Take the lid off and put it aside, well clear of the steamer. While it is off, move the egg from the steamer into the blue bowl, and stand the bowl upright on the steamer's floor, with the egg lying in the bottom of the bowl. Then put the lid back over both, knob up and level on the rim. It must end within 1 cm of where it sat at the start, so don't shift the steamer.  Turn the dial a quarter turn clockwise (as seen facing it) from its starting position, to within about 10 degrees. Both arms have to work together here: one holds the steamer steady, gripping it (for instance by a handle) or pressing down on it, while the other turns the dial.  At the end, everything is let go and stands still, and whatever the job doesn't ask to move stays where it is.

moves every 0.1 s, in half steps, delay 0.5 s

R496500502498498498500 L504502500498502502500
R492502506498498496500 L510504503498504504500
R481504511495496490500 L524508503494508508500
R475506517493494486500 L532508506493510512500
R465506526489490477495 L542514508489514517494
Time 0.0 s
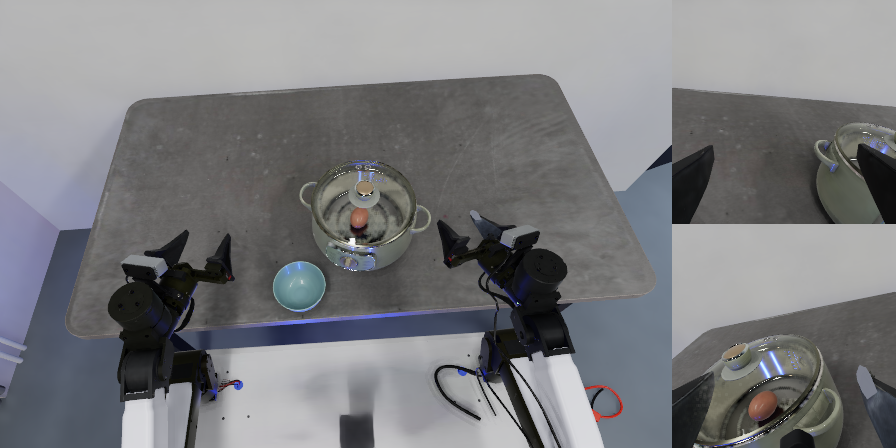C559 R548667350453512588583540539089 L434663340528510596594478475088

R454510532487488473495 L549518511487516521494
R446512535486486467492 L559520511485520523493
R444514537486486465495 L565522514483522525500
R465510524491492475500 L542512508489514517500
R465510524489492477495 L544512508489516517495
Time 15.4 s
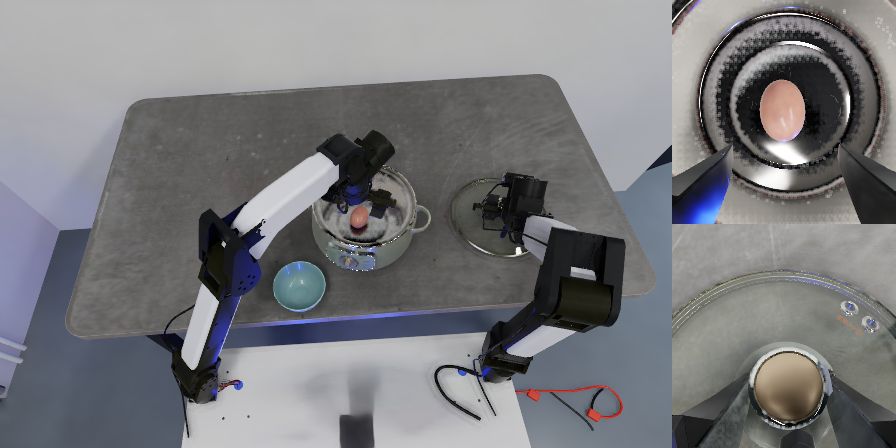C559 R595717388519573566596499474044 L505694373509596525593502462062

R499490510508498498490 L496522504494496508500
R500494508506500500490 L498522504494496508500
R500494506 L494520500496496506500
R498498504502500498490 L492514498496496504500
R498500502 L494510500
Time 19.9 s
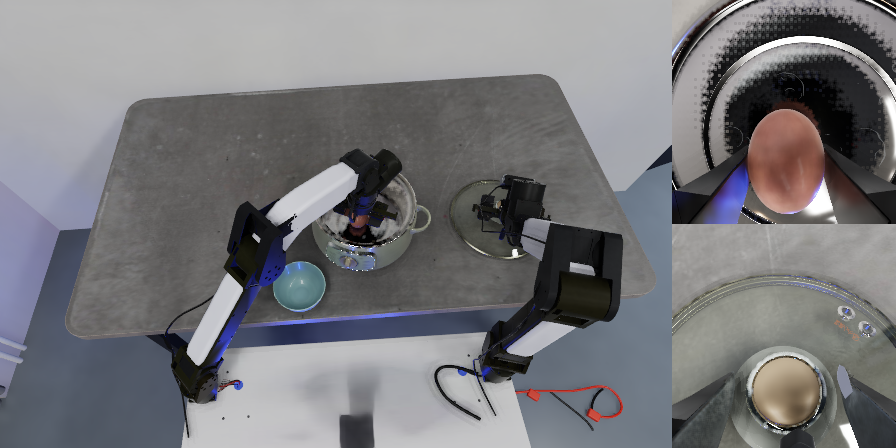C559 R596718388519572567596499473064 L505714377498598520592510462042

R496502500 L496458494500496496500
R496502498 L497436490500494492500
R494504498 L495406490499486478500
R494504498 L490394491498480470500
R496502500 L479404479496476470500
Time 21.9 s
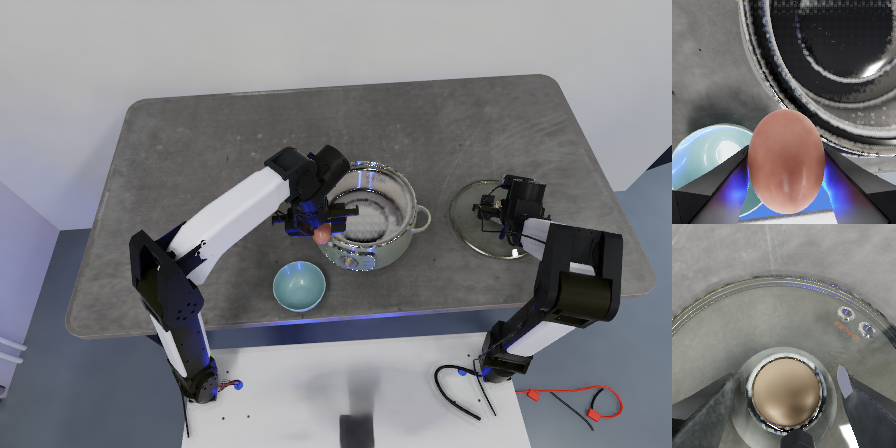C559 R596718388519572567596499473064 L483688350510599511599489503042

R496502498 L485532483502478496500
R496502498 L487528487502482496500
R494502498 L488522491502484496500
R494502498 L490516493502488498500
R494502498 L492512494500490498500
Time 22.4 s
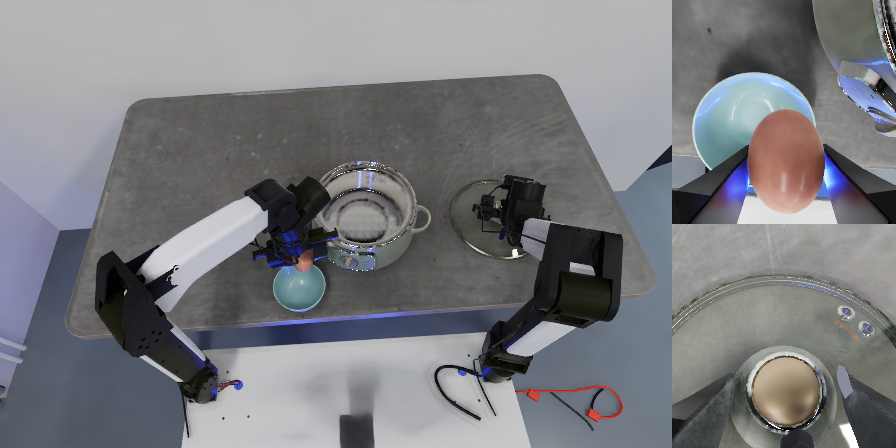C559 R596718388519572566596499473064 L474696339509599509597490523042

R496502498 L494510496502492498500
R496502500 L494510496502492498500
R496502500 L492510496502492500500
R496502500 L492510496502492500500
R496502498 L494506498
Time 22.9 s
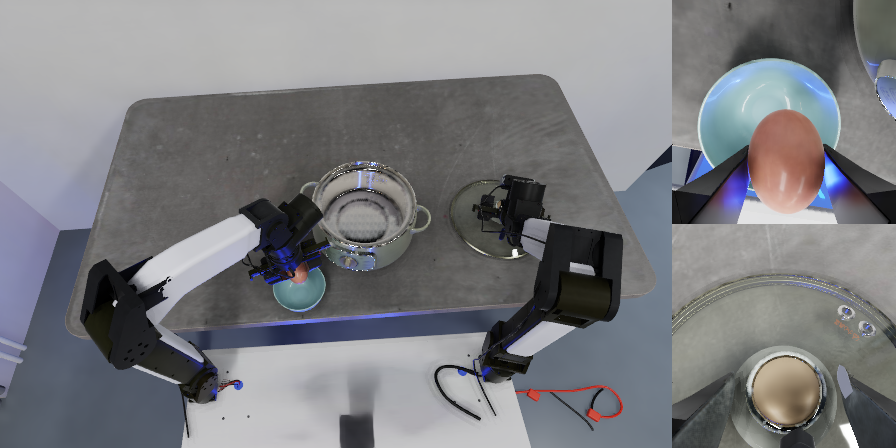C559 R596718388519572566596499473064 L472703336509599509593488534042

R496502500 L496502500
hold
L498498502
L498496502
L498496502
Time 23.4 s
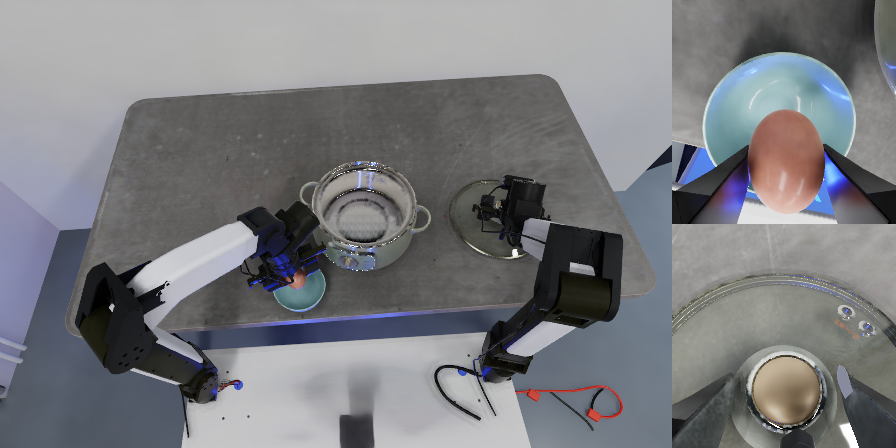C559 R596718388519572566596499473064 L470705335509599509591488539042

L496498502
L496498502
L496496502
L496496502
L496496502
L496498502
L496498502
L496498502
L498500502502494498500
L498504502502490498500
L500514504502478494500
L502522504503468490500
L504528506503462486500
L508530506505460486500
L508540508505468488500
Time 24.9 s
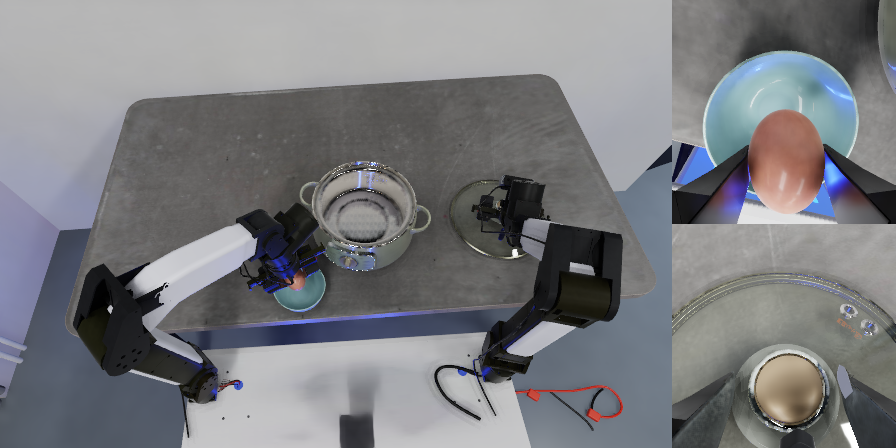C559 R595718388519572566596499473064 L470706335510599510590487542042

L510550509502476492500
L507550510502488496500
L505546510502494498500
L504528508
L502518506
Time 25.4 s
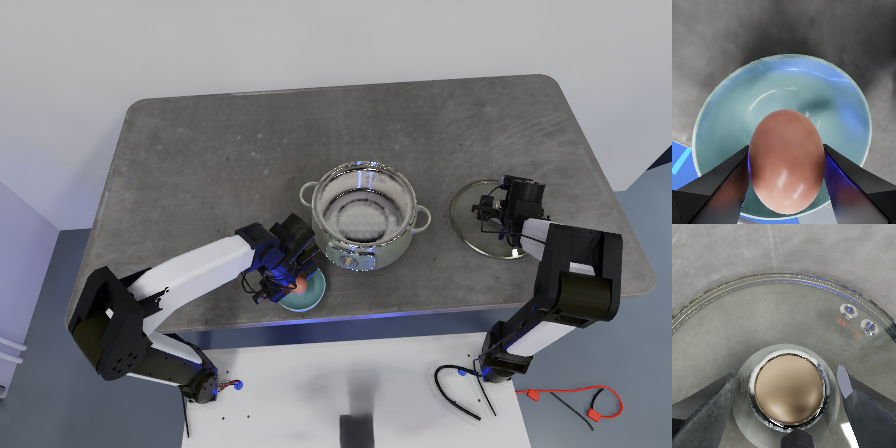C559 R595718388519572566596499473064 L471714335515598514575480563042

L502506504502500500514
L500504502502500500510
L498500502502500500506
hold
hold
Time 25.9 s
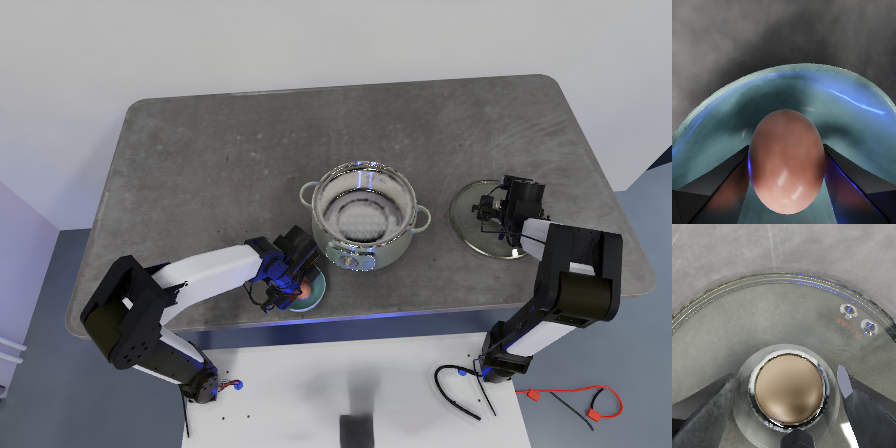C559 R595718388519572566596499473064 L472723336516597515571478567042

L496502500
L496492498
L496482498
L492458496
L492440494
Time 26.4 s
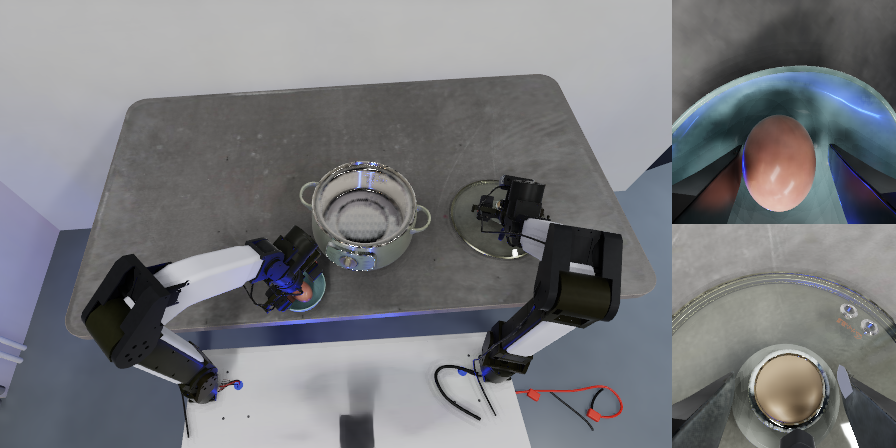C559 R595718388519572566596499473064 L472723337517597516571477566052

L479440481500500502494
L464450468498500504494
L458472462498500504488
L462488466498500504488
L467498472498500502490
L475496479
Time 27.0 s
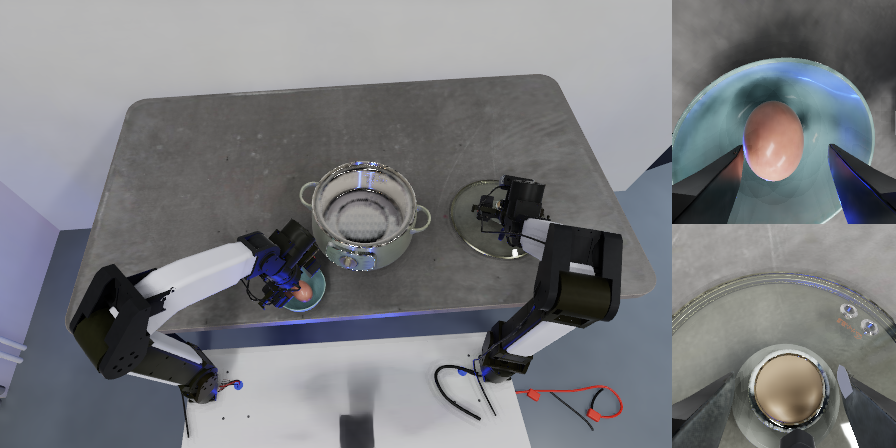C559 R595718388519572566596499473064 L472713336518597518571474566050

L481498481
L485498485
L485500485
L487498487
L487498485
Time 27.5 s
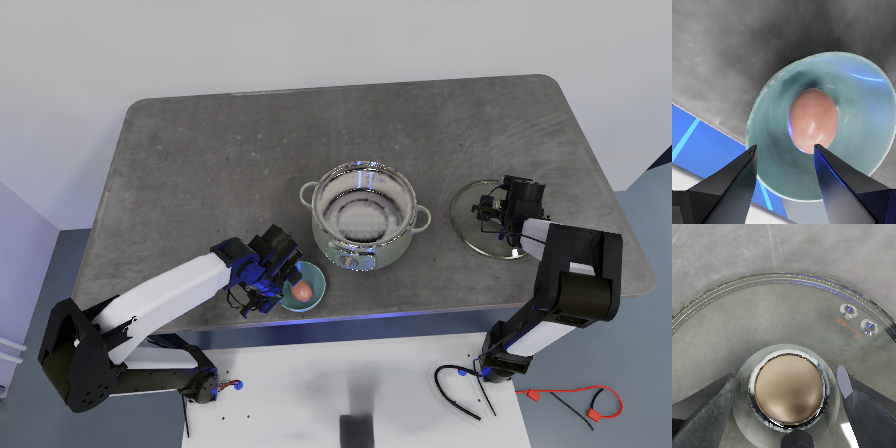C559 R595718388519572566596499473064 L464709329517597516570477567034

L487498487
L491500489
L496500494
hold
hold
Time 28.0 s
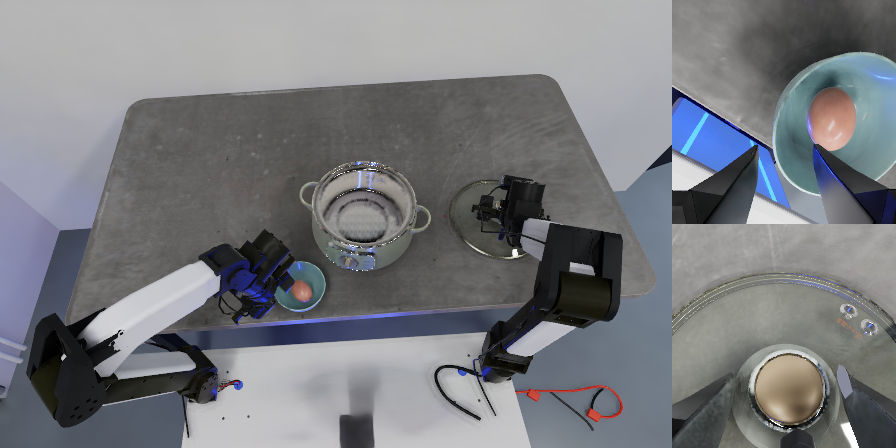C559 R595718388519572566596499473064 L461709326517597516570476567033

L500508498500502502495
L502514500500502502495
L506528504
L508538508
L507540510
L509534513
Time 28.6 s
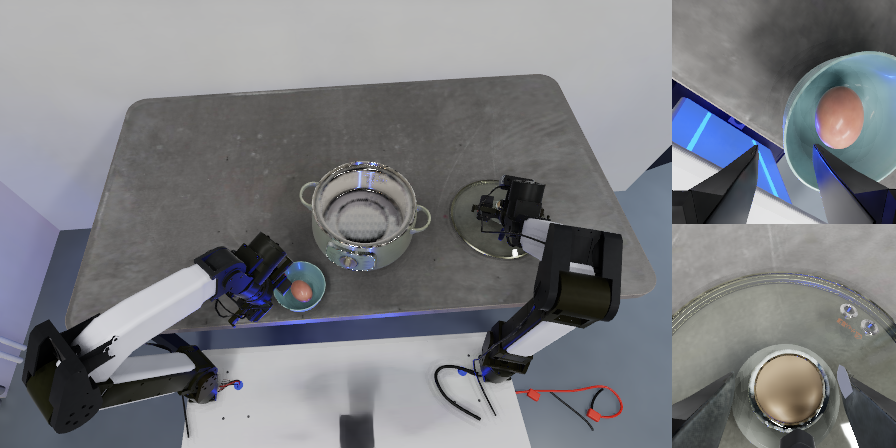C559 R595718388519572566596499473064 L460709325517597516571477567032

L507524510
L504514508
L502506504502500498472
L500502504502500500472
L500500502502500500486
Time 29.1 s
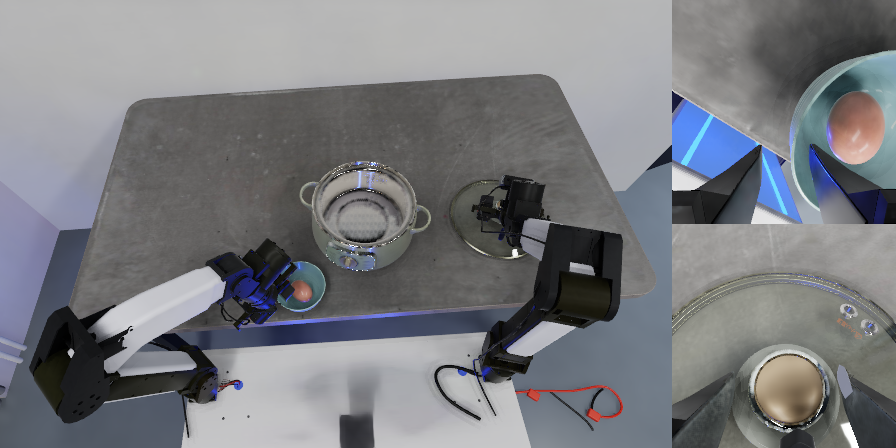C559 R595718388519572566596499473064 L461717325516598515571478567029

hold
hold
hold
L500492502
L500484502
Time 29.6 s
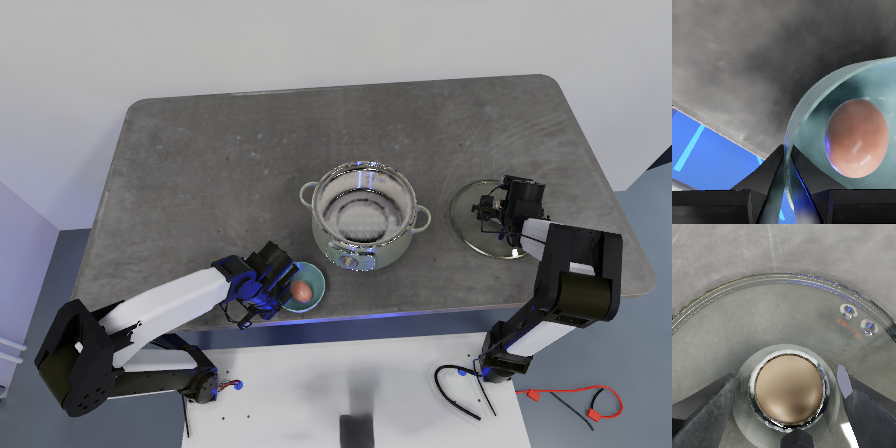C559 R595718388519572566596499473064 L462719326516597516571477567003

L500458502
L502434504
L502422504
L498422500
L496430498
L496430498
L496426498
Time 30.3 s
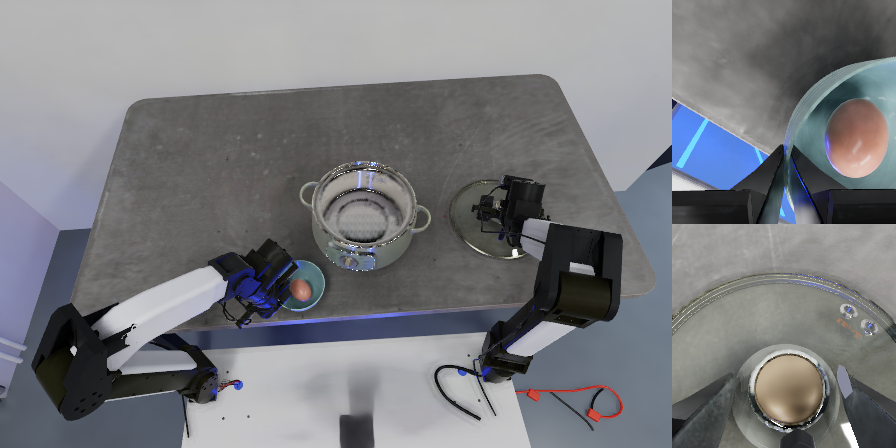C559 R595718388519572566596499473064 L462712326517597516571476566003

L498428498
L506432508
L513434519
L511454517
L523476527
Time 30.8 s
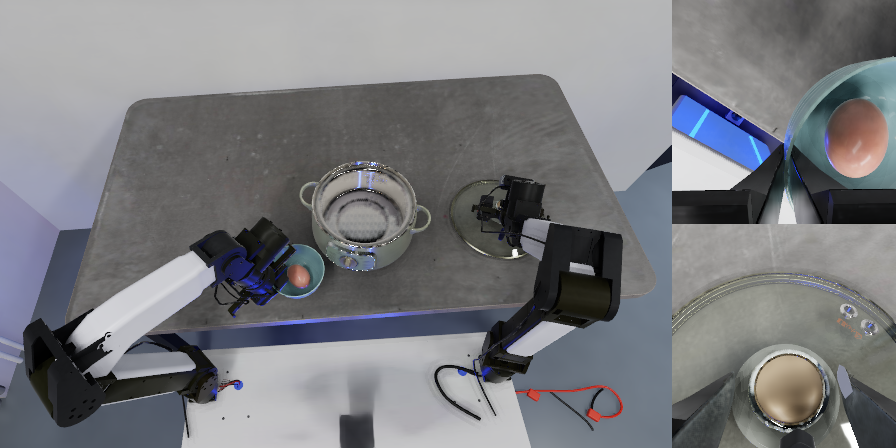C559 R595718388519572566596499473064 L462695327517597517571476566003

L538490544
L543490550
L545492553502496498499
L549494557
L549496559
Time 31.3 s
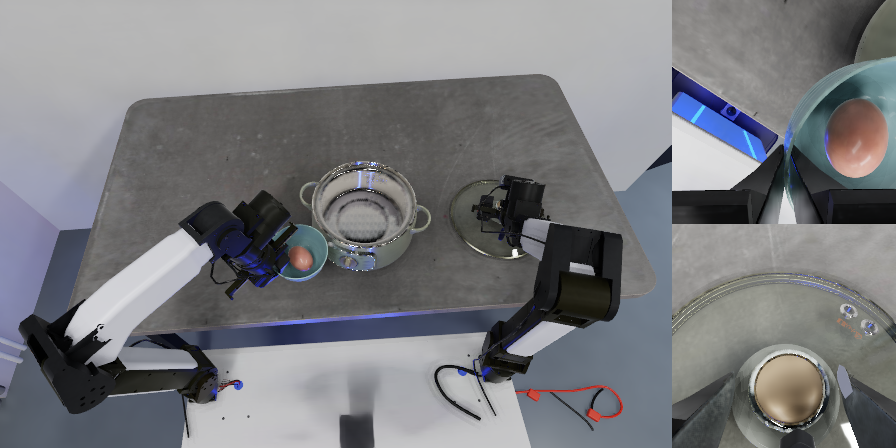C559 R595718388519572566596499473064 L465682330516597516571477566003

L549496559
L551496561502498498499
L549498557
L547498557502496498499
L549498557
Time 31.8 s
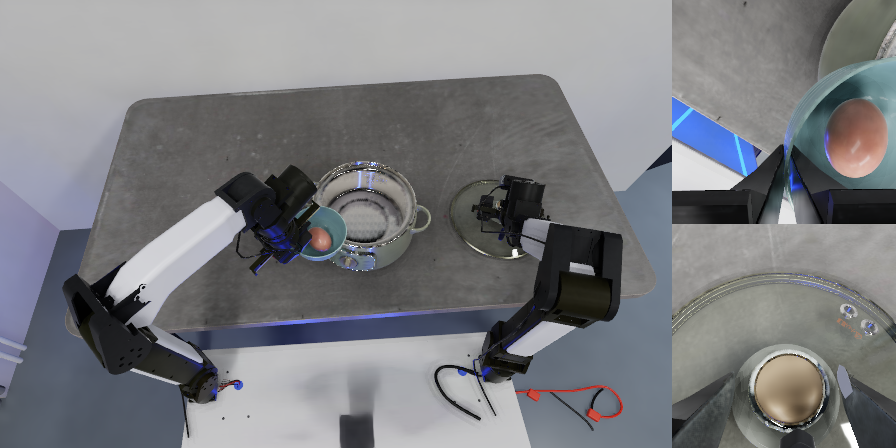C559 R595718388519572566596499473064 L476682342515598516571478567003

L547498555
L545502555
L545502557
L541504552
L534522542498498502499
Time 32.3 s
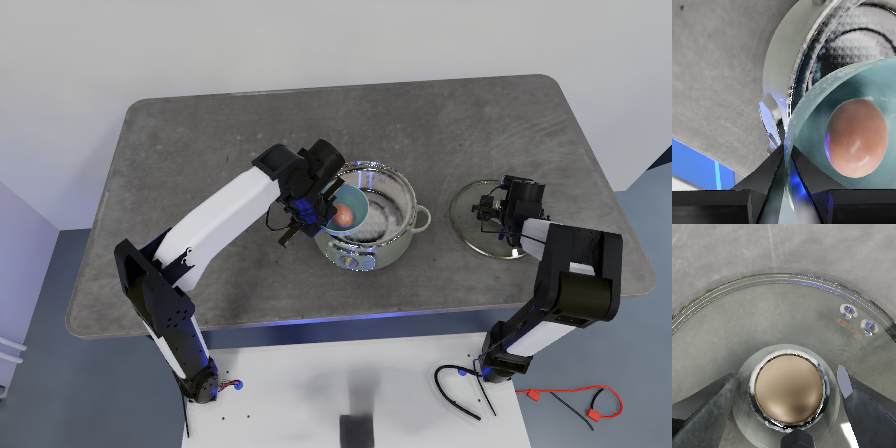C559 R595718388519572566596499473064 L489681356517597517569476568003

L530540536496496504499
L519562525494498506499
L509576515494498506499
L503550510
R500500500500498500460 L507548512500498502499
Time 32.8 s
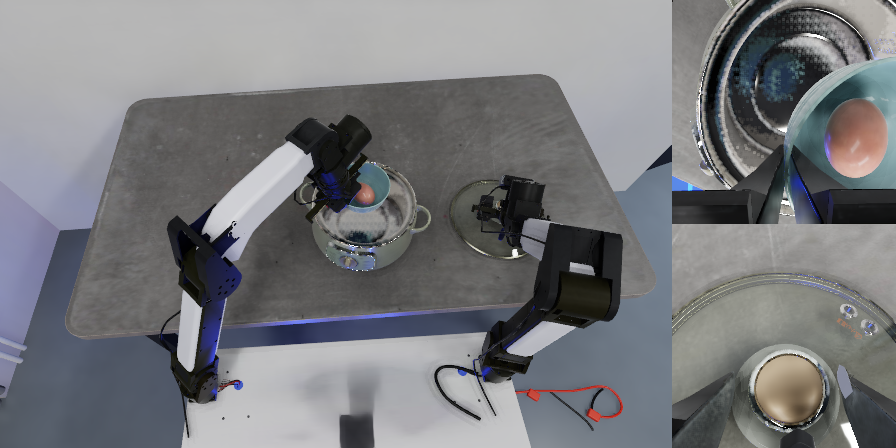C559 R595718388519572566596499473064 L499682368517597518569476568003

R500500500500500500460 L505558510498500502499
R500500500500500500460 L504562508
R500500500500500500460 L504552508498500502499
R500500500500500500460 L504538508
R500500500500500500460 L504534506500500502499
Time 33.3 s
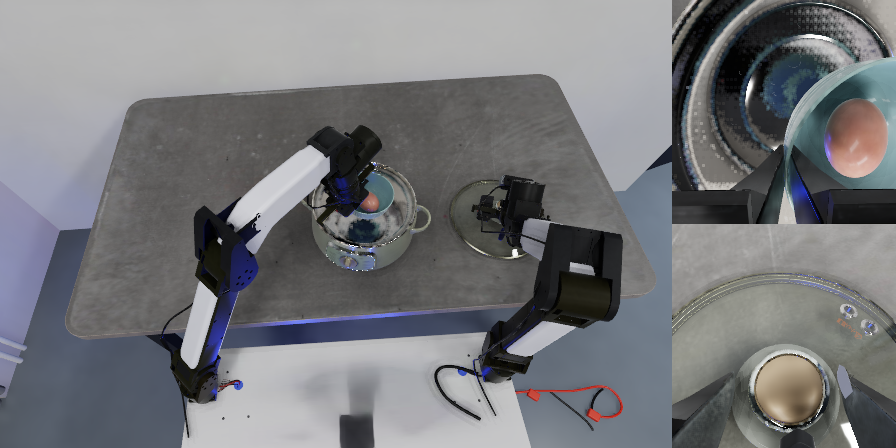C559 R595718388519572566596499473051 L502694371513598514569481570003

L502526504
L502518504
L500512504
L498510502
L498510500498500502516
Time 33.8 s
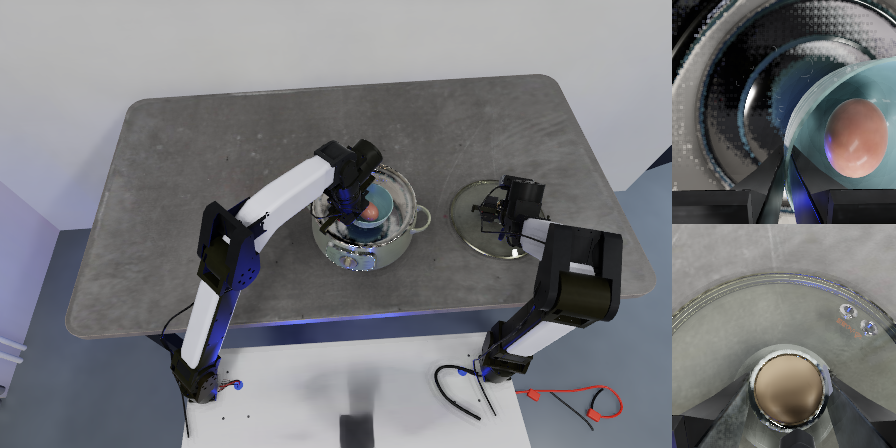C559 R595718388519572566596499473044 L502705371511599512569484570003

L496510500498500502516
L496508500498500502512
L498508500
L498508500
L498508500
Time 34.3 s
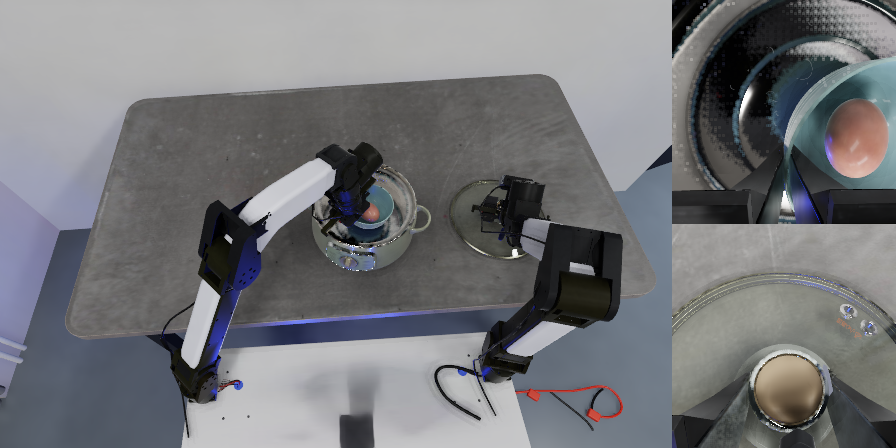C559 R595718388519572566596499473044 L503706372512599512569483570006

L498508500
L496496500
L496486500
L492460494502504500500
L487448487504506498500
L489454489504506498500
L489460489508510496500
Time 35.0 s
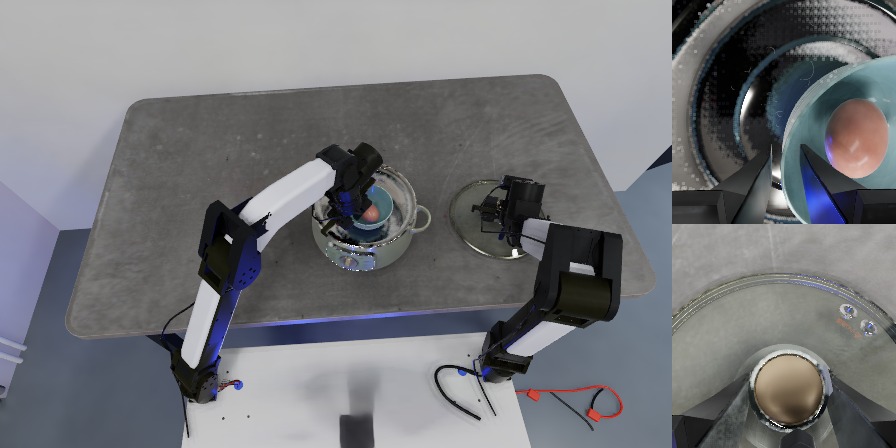C559 R595718388519572566596499473044 L503706372512599512569483570017

L487470487510512497500
L491466489512512495500
L494470494510510495500
L494478496508510496500
L496484496506508496500
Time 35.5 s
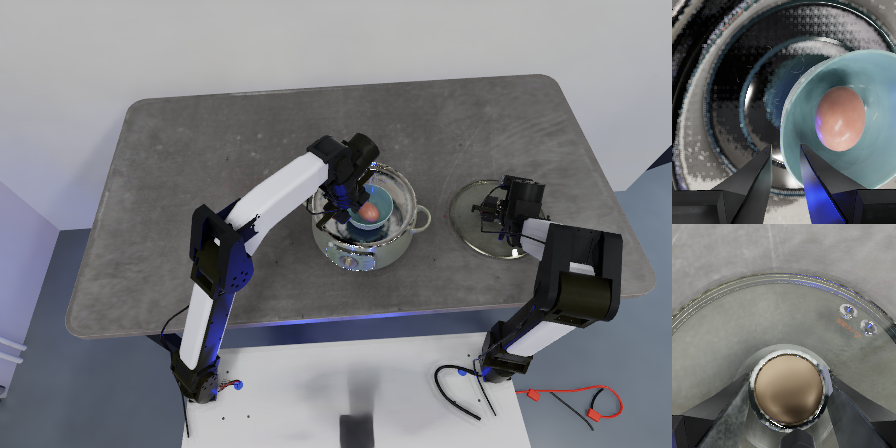C559 R595718388519572566596499473044 L500697370514598515571480567017

L496484498506506496500
L498486498506506496500
L496484496506506496500
L496484496506506496500
L498488498504504498500
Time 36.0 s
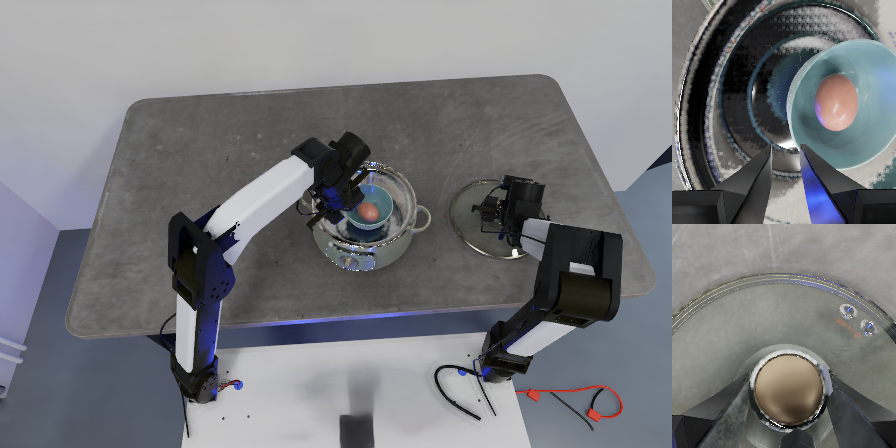C559 R595718388519572566596499473044 L498691367519596521575472560017

L502494500
hold
hold
hold
R500496502502498500490 L500498498502504500500
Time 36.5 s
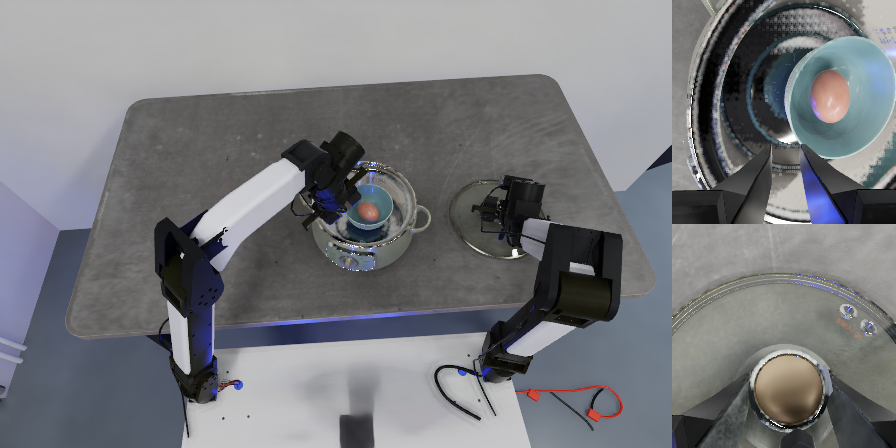C559 R595718388519572566596499473044 L497687366522595524576468557017

R502490506504498500490 L500498496504504502500
R501474516508498498490 L499498488510506505500
R503460524514498499490 L499498484516508507500
R497440524514496497490 L499494478522512509500
R489420525518494497490 L499494474528514510500
R481402521518492497490 L498494468531516512500
R473398515514490497490 L498492468531516512500
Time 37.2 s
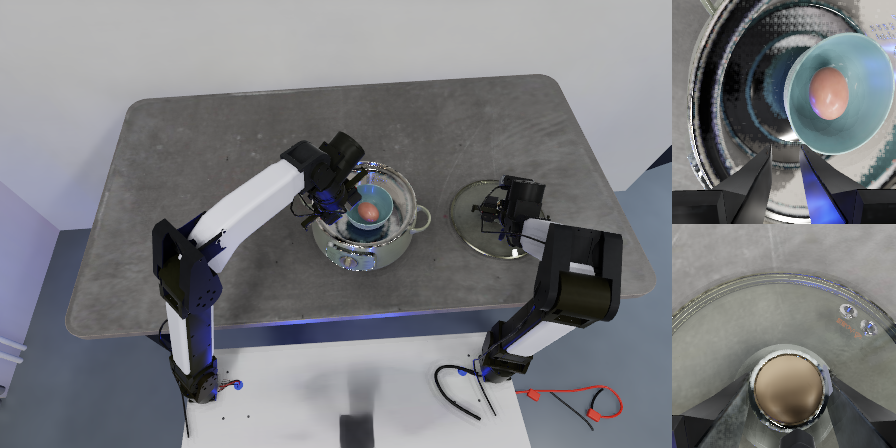C559 R595718388519573566596499474044 L497688365521595525578468554017

R479420509512492499490 L499492480524510509500
R480422507510492499490 L499492484522508509505
R476416505510492499490 L497494482524510509505
R472400506512490497490 L497492476526512509500
R481420511514494497490 L499492488518508505500
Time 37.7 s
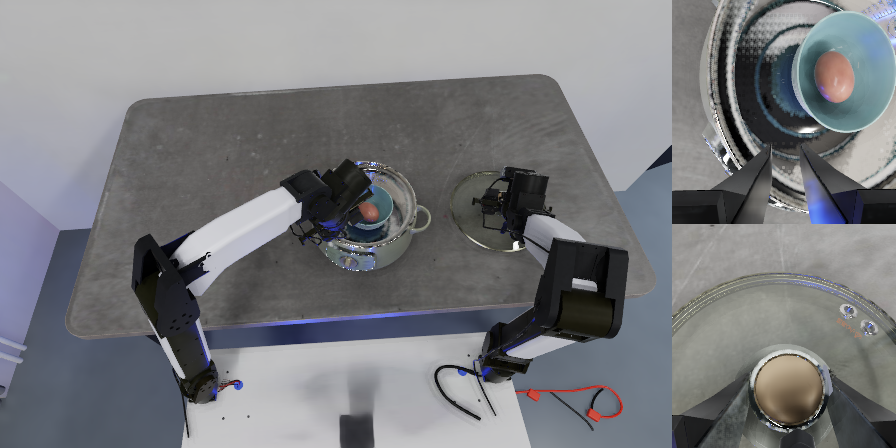C559 R592707389516571569598499478044 L497687357517590541586466537017

R478426507512494499490 L499494488518508507500
R470420502510492499490 L497496482520510509500
R464404504512488499490 L499494474524512509500
R456404508514486499490 L497492476526512509500
R446416503512484501490 L497494474528512510500
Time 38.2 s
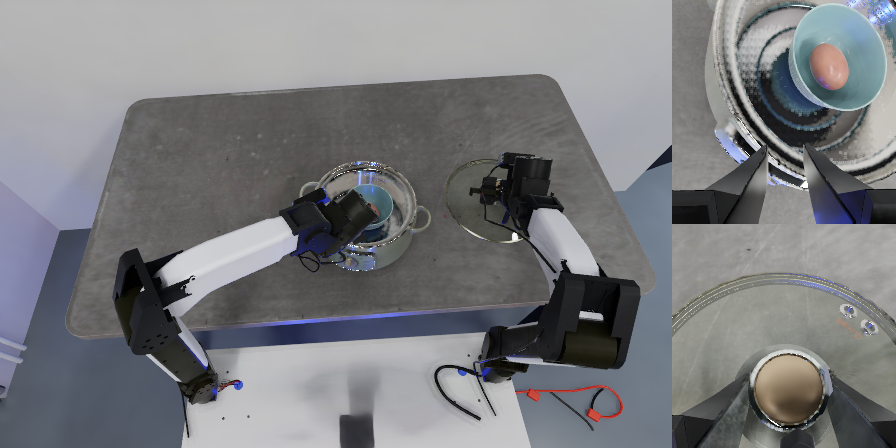C559 R585694387511570571599500485044 L497686351515583553591468525022

R446430501510484501490 L497496478526510509500
R442438503512484501490 L499500482526510509500
R434444504514482501490 L497506484526512509500
R432446504514480501490 L497506484524512509500
R430452506514480503490 L499510486524512507505
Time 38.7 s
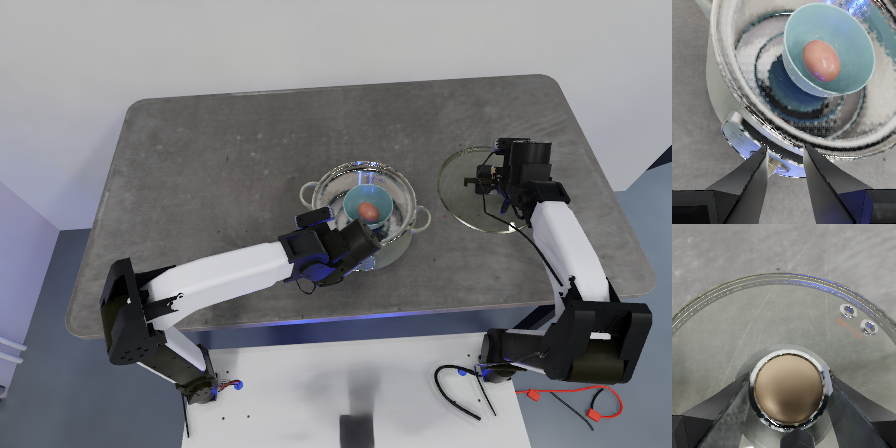C559 R576681386505571571600499494044 L496686344515575565596472510022

R427456508514480503490 L499514488526512507505
R423462508512480503490 L499518488526512507500
R447464511512488503490 L500506494518506505500
R447464511514488505490 L500510496516506505500
R439464511514484505490 L498520494520508505500
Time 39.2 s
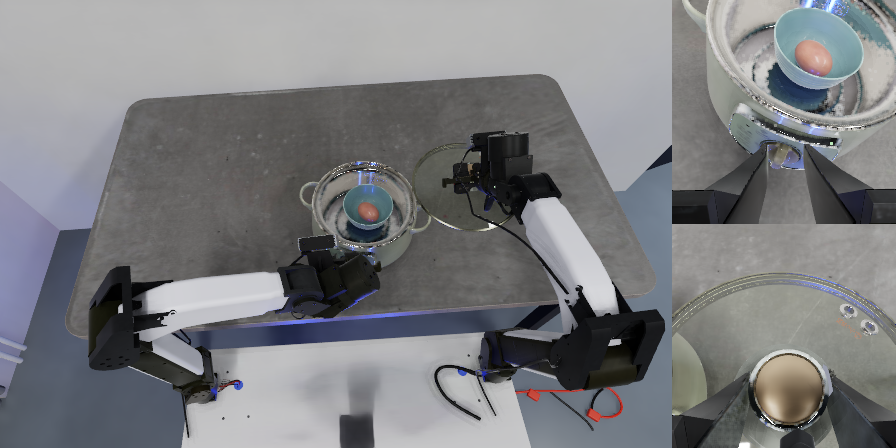C559 R560676383493571570599499511044 L496689339516564575598480496024

R421462510514478505490 L497530490522512509500
R441460511514484507490 L500514496518508505500
R441458513516486507490 L502512498516506503500
R433460512516484505490 L500516496516508505500
R417460511514478507490 L498524492518510507500
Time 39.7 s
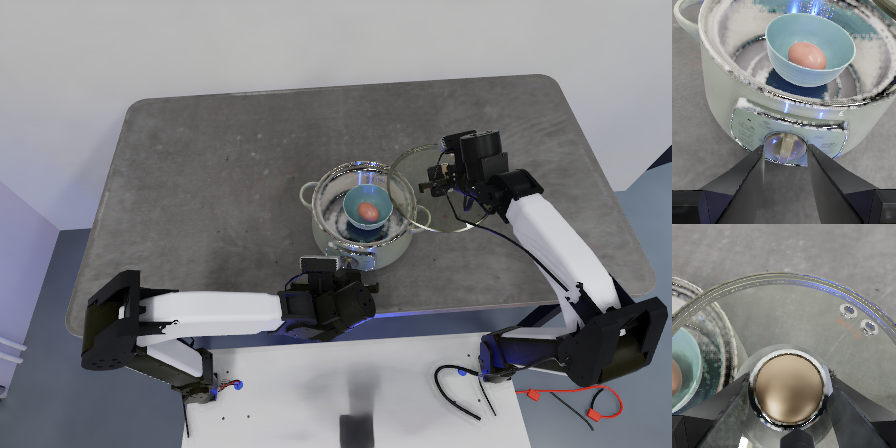C559 R546676382484572567597498525044 L495695337519553583598488485026

R439460511514484509490 L500512496514506503500
R441458513514486509490 L502508496512504501500
R433458512514484507490 L502508496512504503500
R419460510514480507490 L500514496512506505500
R415462507514478509490 L500510498508506502500
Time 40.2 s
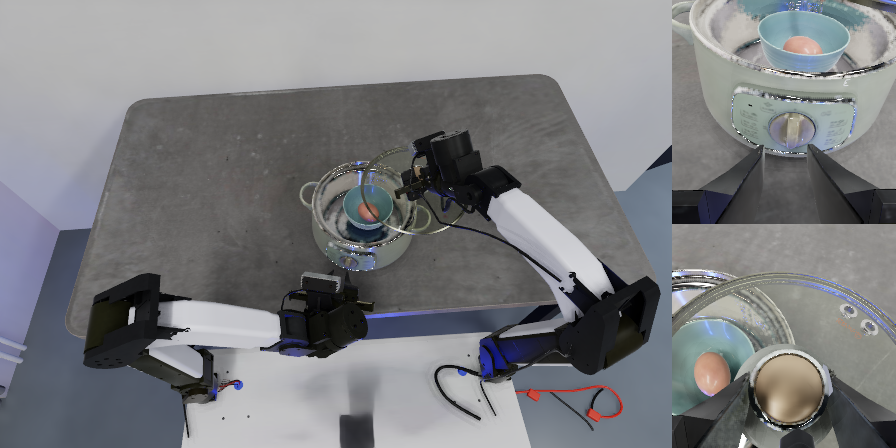C559 R530675381473572563591499541044 L494700335523543587597496477026

R415462507514478509490 L500506498506504500500
R431474510513482511490
R445486511513486511490
R467500512512492509490
R481508515512498509490
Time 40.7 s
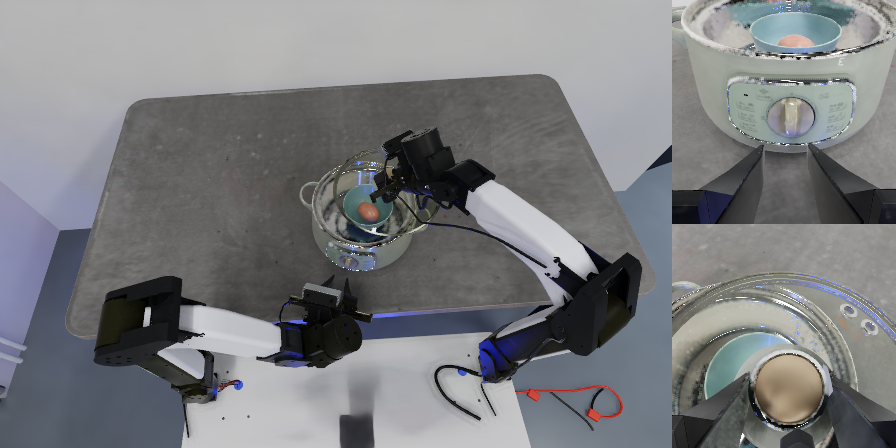C559 R515675380464572559584499554044 L494703334525537590596502472026

R489502513512500509490
R489492515512500509490
R493490510508500506490
R496494506506500504490
R498500502502500502490
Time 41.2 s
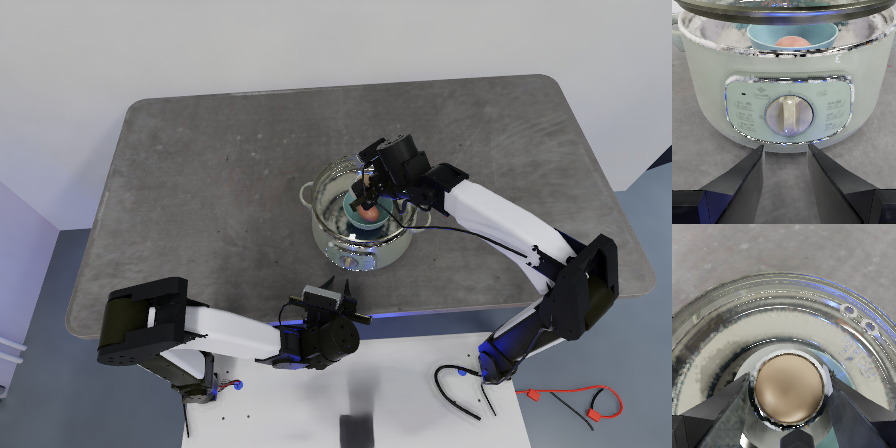C559 R506681379458573554579499562044 L494704334526535590596502471026

R502504500500500500490
R502502500
R502504498
R502502498500500500522
R502502498498500500521
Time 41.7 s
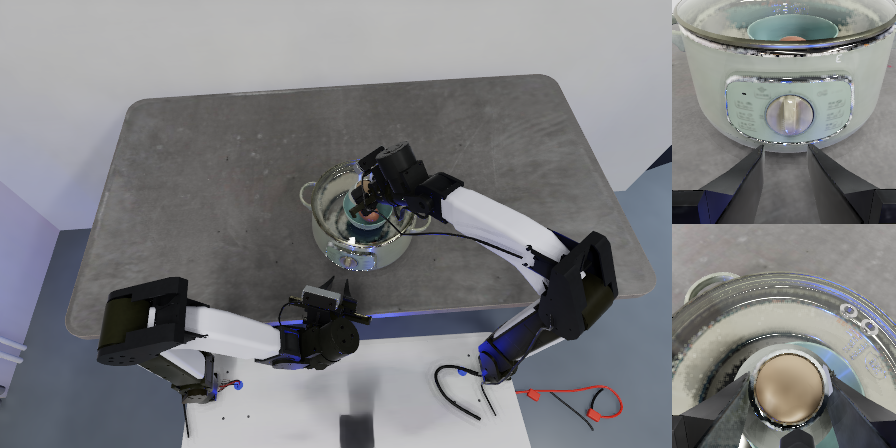C559 R506685379458572555579499562044 L494704334526535590596502472026

R502504498498500498519
hold
hold
hold
hold
